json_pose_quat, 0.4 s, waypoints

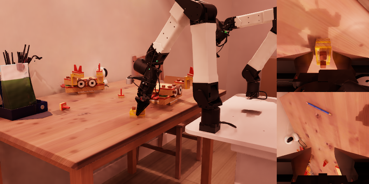R 307 -324 217, 70 9 -71, -71 26 -66, 46. L 314 270 25, 29 17 -94, -50 87 0, 45. Camera -296 1139 334, 56 -80 -21, -82 -58 0
{"right": {"position": [0.307, -0.324, 0.217], "rotation": [0.326, -0.575, 0.725, -0.195], "gripper": 0.046}, "left": {"position": [0.314, 0.270, 0.025], "rotation": [0.164, -0.254, 0.952, 0.044], "gripper": 0.045}}

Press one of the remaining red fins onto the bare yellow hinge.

{"right": {"position": [0.307, -0.324, 0.216], "rotation": [0.326, -0.575, 0.725, -0.194]}, "left": {"position": [0.339, 0.275, 0.062], "rotation": [0.201, -0.237, 0.950, 0.028], "gripper": 0.046}}
